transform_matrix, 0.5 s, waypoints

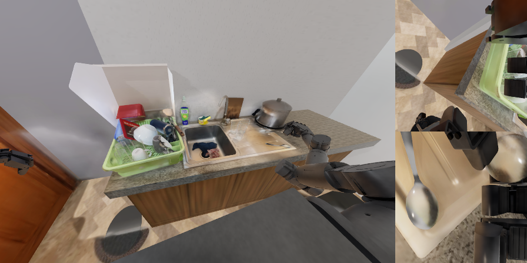R 502 -877 81, 44 22 -87, -40 92 3, 0, tips -61 -86 117, -60 -96 120, -31 -92 92, -6 -90 64. L 437 532 253, 3 -27 -96, 83 -53 18, 68, tips -58 74 135, -70 147 128, -49 176 130, -11 105 32. Base. Head -18 36. Camera 51 -15 600, 77 -25 -58, -31 -95 0
right matrix: -0.804 -0.398 0.442 0.502 -0.335 0.917 0.216 -0.877 -0.492 0.026 -0.870 0.081; gripper: 0.000; thumb: -0.061 -0.086 0.117; index: -0.060 -0.096 0.120; middle: -0.031 -0.092 0.092; ring: -0.006 -0.090 0.064
left matrix: 0.558 0.829 0.033 0.437 0.804 -0.530 -0.268 0.532 -0.205 0.176 -0.963 0.253; gripper: 0.068; thumb: -0.058 0.074 0.135; index: -0.070 0.147 0.128; middle: -0.049 0.176 0.130; ring: -0.011 0.105 0.032
base: 0.000 0.000 0.000
head: -0.314 0.626

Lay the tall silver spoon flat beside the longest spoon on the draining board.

right matrix: -0.796 -0.421 0.436 0.501 -0.335 0.905 0.262 -0.877 -0.505 0.063 -0.861 0.030; thumb: -0.061 -0.086 0.116; index: -0.060 -0.095 0.120; middle: -0.031 -0.093 0.094
left matrix: 0.557 0.830 0.034 0.437 0.804 -0.529 -0.270 0.532 -0.206 0.178 -0.962 0.253; index: -0.069 0.145 0.128
head: -0.310 0.626
